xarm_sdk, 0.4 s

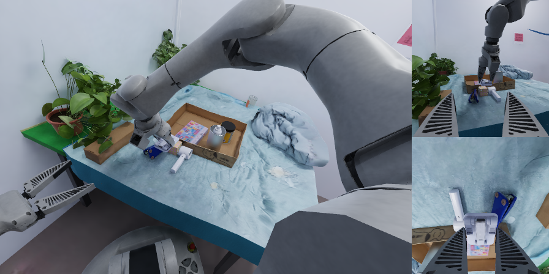R 446 -129 129, 38 -38 -84, 72 69 1, 64. L 285 158 169, 57 -82 0, -82 -57 0, 110. Base. Head -24 41. Camera -110 0 632, 68 -40 -61, -35 -91 20
right.set_servo_cartesian([446.0, -128.7, 129.5, 179.2, 32.8, 133.5])
right.set_gripper_position(453)
left.set_servo_cartesian([285.4, 157.8, 169.1, -92.1, -89.9, -143.1])
left.set_gripper_position(776)
base.move(0.0, 0.0, 0.0)
head.move(-24.1, 41.1)

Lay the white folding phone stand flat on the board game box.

right.set_servo_cartesian([452.9, -143.9, 128.6, 178.4, 31.5, 134.1])
right.set_gripper_position(411)
left.set_servo_cartesian([285.5, 157.8, 168.9, -74.6, -89.8, -160.6])
head.move(-24.1, 41.0)
